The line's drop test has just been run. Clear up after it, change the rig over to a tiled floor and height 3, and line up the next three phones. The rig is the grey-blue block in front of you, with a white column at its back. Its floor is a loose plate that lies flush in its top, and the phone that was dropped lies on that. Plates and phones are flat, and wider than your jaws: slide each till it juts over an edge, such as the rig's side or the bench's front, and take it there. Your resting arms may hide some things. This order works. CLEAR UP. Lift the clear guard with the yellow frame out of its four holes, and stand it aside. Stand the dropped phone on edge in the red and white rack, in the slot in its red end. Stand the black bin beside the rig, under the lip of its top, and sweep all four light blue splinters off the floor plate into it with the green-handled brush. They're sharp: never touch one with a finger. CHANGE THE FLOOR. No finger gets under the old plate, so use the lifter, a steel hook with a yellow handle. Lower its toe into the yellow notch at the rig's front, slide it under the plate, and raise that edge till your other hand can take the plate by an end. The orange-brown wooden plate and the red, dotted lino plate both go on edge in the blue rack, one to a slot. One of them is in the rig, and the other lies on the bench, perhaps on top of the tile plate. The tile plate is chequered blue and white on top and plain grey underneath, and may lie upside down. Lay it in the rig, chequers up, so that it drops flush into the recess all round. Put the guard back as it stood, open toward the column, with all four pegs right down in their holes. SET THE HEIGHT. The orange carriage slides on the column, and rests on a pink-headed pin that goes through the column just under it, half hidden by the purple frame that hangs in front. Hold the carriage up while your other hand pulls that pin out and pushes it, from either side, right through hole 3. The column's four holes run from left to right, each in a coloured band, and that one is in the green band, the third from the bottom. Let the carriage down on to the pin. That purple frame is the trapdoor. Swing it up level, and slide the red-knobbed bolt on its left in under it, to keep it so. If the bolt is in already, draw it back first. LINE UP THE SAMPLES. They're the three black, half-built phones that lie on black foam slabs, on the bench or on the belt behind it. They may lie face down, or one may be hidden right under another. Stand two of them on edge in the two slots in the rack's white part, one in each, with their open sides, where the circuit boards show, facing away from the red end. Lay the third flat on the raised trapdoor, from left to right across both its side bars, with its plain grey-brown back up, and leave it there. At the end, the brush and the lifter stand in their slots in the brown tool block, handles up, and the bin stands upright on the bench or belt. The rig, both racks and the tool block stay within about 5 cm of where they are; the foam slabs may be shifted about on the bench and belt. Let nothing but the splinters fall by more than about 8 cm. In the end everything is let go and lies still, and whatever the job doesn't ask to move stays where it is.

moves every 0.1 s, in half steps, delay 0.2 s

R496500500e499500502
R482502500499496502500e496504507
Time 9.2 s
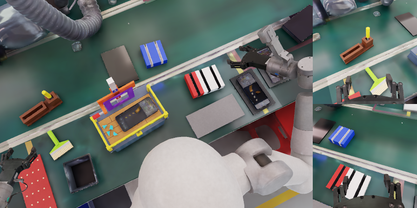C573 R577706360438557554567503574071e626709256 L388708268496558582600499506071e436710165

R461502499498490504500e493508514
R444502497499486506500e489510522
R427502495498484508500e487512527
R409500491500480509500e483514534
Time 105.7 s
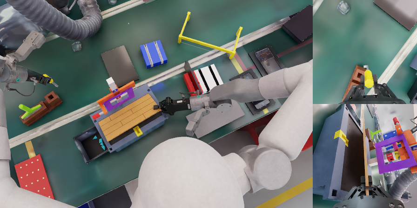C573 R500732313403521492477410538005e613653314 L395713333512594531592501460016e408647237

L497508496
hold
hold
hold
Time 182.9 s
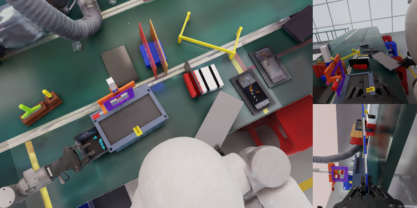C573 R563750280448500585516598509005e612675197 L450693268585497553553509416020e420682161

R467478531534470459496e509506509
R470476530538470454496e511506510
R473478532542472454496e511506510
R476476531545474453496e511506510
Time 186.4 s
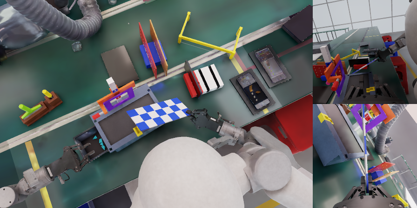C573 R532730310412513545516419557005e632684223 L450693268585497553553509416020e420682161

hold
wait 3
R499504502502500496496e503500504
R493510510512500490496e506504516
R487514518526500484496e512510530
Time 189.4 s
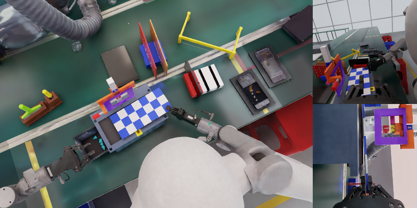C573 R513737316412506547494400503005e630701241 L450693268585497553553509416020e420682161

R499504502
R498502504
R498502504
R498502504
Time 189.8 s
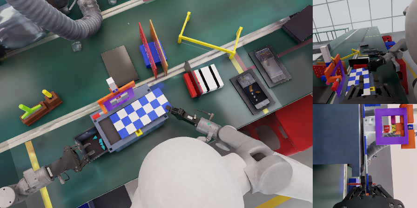C573 R512738317412506547495400503005e630702242 L450693268585497553553509416020e420682161

R501504503
R502504501
R502506501501500503496
R500508500
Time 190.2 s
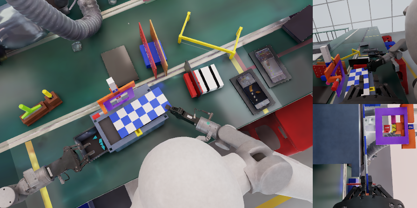C573 R512738317412506547495400502005e630702242 L450693268585497553553509416020e420682161

R500506500
R501504498502500501496
R501506498
R501508498501500503496
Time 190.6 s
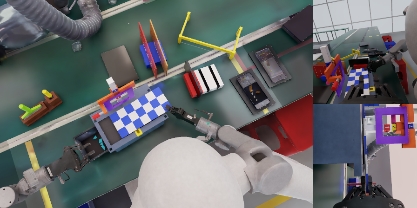C573 R512739317412504547496400502005e629703242 L450693268585497553553509416020e420682161

R500506500
R500504500
hold
hold
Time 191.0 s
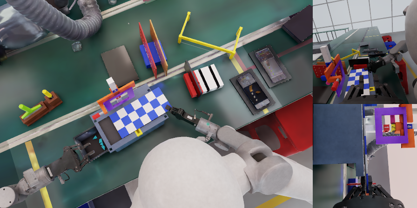C573 R512739317412502547498400501005e629704242 L450693268585497553553509416020e420682161

R501502498498500499516
R501502498498500499516
R500500500500500500513
hold
hold
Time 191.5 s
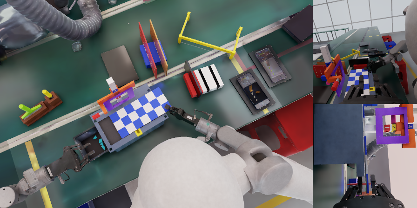C573 R512740317412503547498400501018e629704242 L450693268585497553553509416020e420682161

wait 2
R510500507
R520500514
R525504517
R526504515
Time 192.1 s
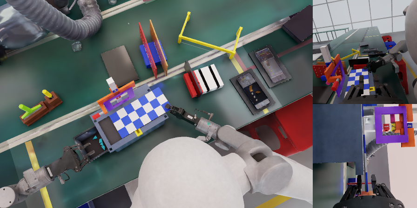C573 R513739318412502547498400501020e629703242 L450693268585497553553509416020e420682161

R526502515
R525502517
R518502513
R505498512496490489500
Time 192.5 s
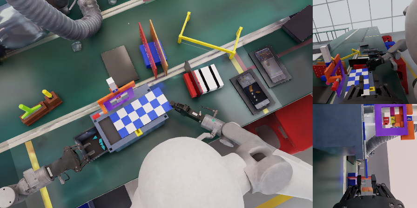C573 R518739321412502547498400501020e631701244 L450693268585497553553509416020e420682161

R494492513494482481500
R489484514494478479500
R486482515494478479500
R485482517494478479500
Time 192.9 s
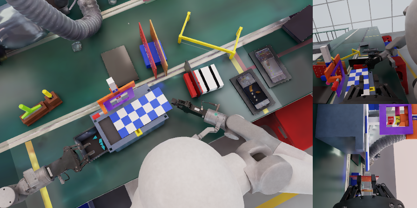C573 R519739324409512540489401505020e634697250 L450693268585497553553509416020e420682161

R485480517496478480500
R487480518496478480500
R487482518496478480500
R484488510499486488500
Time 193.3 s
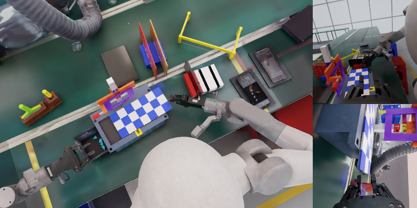C573 R517737326407527524474404508020e636692262 L450693268585497553553509416020e420682161

R483494498502496496500
R483498489
R483498489
R484498492
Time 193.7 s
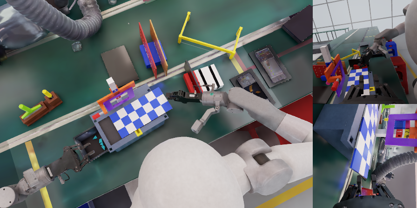C573 R514735327408534517466406507020e636690270 L450693268585497553553509416020e420682161

R486498493
R488498492
R490500493
R490500493
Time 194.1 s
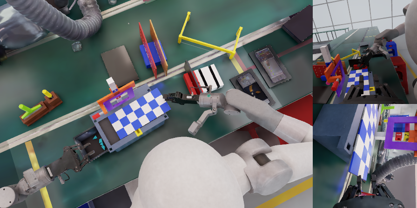C573 R511735326407534517467406507020e635691270 L450693268585497553553509416020e420682161

R489500495
R489500495
R492498494
R492498494
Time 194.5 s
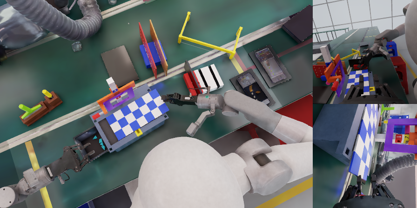C573 R509735325408534517466406507020e635692270 L450693268585497553553509416020e420682161

R492500494
R490500493
R489500495
R489500495
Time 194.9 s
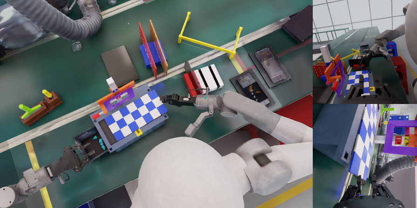C573 R508735324408534517467406506020e634693270 L450693268585497553553509416020e420682161

R491498496
R494498495
R495498496
hold
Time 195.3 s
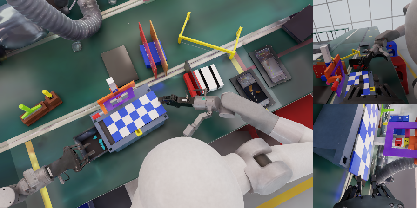C573 R506735323407534517467406506020e634695270 L450693268585497553553509416020e420682161

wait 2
R495500497
R493500496
R495500497
R495500497
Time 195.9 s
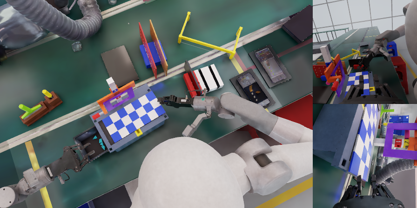C573 R506735323408534517466406506020e634695270 L450693268585497553553509416020e420682161

R494500495
R494500495
R494500495
R493500496
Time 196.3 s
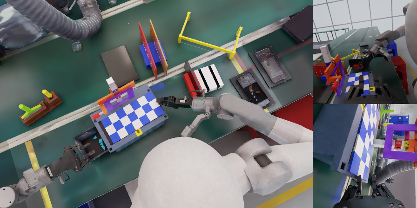C573 R504735322407534517467406506020e633696270 L450693268585497553553509416020e420682161

R493500496
R495500497
R495500497
R493500496
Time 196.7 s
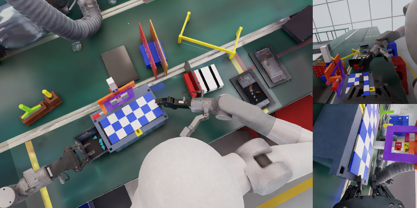C573 R503735321407534517467406506020e633697270 L450693268585497553553509416020e420682161

R492498494
R494498495
R494500495
R496500500
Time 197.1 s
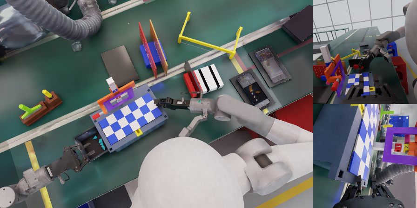C573 R502735320407534517466406506020e632698270 L450693268585497553553509416020e420682161

hold
hold
hold
hold
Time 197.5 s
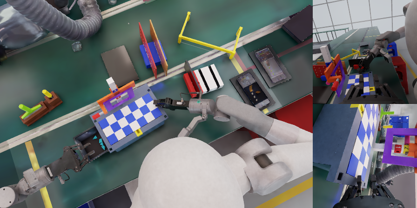C573 R501735320407534517466406506019e632698270 L450693268585497553553509416020e420682161

R502500501
hold
R514488503
R526476506
R532460507
R531452509
R523446540490508497500
R516446572477518498500
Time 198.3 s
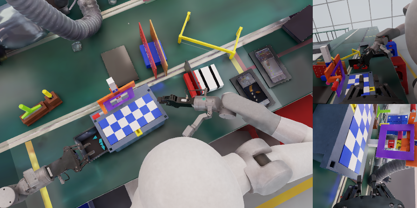C573 R506729322407534517467406507019e635692271 L450693268585497553553509416020e420682161

R512438590477520498500
R513438593477520498500
R512436595477522498500
R512436595477522498500
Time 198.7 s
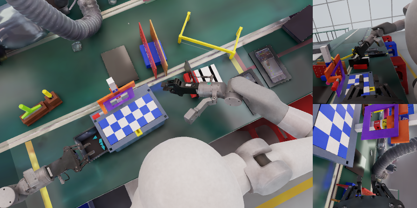C573 R509718335410538521468409527019e636686276 L450693268585497553553509416020e420682161

R511436592477520498500
R513434593477522498500
R507454559489514499500
R500474522
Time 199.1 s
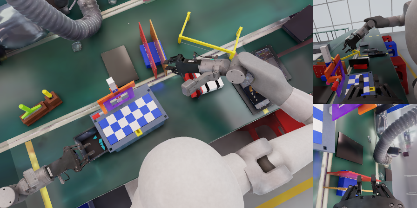C573 R512708353415545526472418550019e634680286 L450693268585497553553509416020e420682161

R499496502
hold
hold
R508504515498504499500e499502502
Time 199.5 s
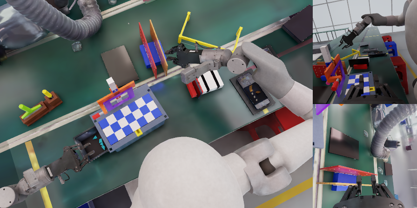C573 R512703358416546528474419553019e632680290 L450693268585497553553509416020e420682161

R532520549491514496500e496506505
R563540586479528492500e491514509
R592558614467540491500e487518514
R611572623458548491500e481522520
R622580615450552493500e477522524
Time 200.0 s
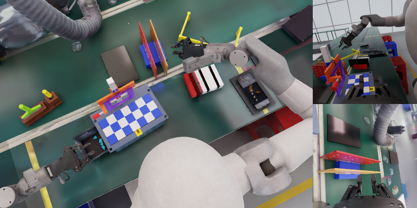C573 R522710369422553534478427565019e631682291 L450693268585497553553509416020e420682161

R622582593445552498500e473522527
R612578568442548501500e473518529
R592570545441544507500e469514532
R571554528446538509500e472510531
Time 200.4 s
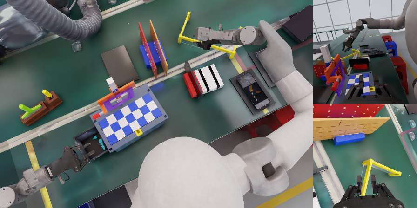C573 R546727390438570535504458591019e626686296 L450693268585497553553509416020e420682161

R551538514454530511500e474506525
R532522507466524510500e479504521
R517512506479514506500e488502512
R505504503492504503500e495500506
